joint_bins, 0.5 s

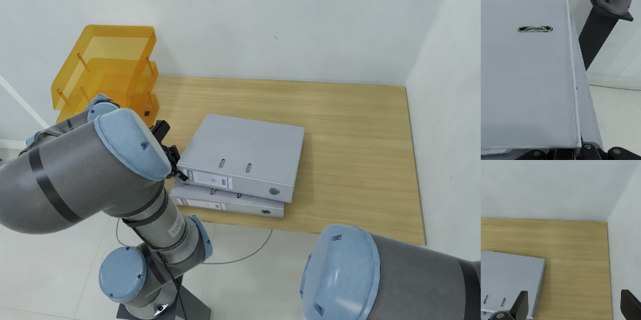R joints 77 -102 47 -61 -83 -13, 370 -224 708, 45 2 -89, 2 -100 -2, 88. L joints -53 -90 -127 -97 68 136, 310 249 106, -29 -68 -67, -95 12 29, 4. Camera -137 -51 979, 50 14 -85, 11 -99 -9

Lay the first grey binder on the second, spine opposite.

128 128 128 128 128 128 255 81 151 168 110 143 76 0
